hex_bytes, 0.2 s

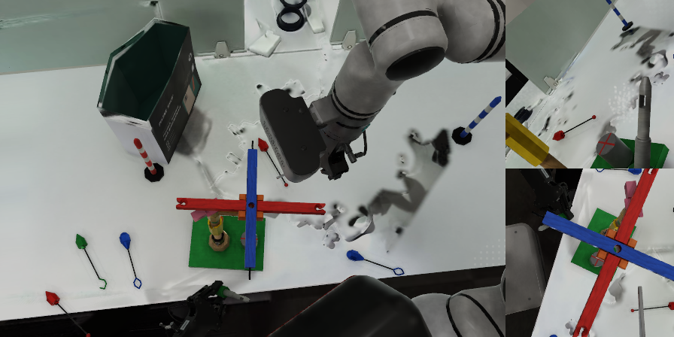R 95 631 257, -8 100 4, -40 -7 91, 11. L -66 933 101, 48 36 80, 48 65 -59, 20. Camera 1017, 0 93 36, 100 0 0

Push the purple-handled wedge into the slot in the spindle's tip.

800800800800800800FFF87E7E0895868842637FFF
